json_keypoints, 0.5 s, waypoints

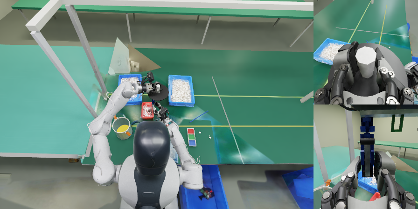R 523 -13 449, 70 60 39, 65 -76 0, 24. L 574 -55 593, 26 -94 -21, -96 -27 0, 27. Camera -108 -20 1408, 55 -1 -84, 2 -100 2
{"right": {"points": [439.4, -84.8, 401.4, 509.0, 3.7, 448.7, 537.8, -30.2, 448.7]}, "left": {"points": [543.1, 57.7, 617.7, 551.9, -61.6, 592.9, 596.9, -49.2, 592.7]}}

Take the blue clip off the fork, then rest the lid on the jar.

{"right": {"points": [437.9, -90.3, 398.4, 514.8, -10.7, 445.7, 527.9, -25.8, 445.7]}, "left": {"points": [543.0, 57.5, 617.1, 564.6, -58.3, 592.1, 583.8, -53.0, 592.0]}}
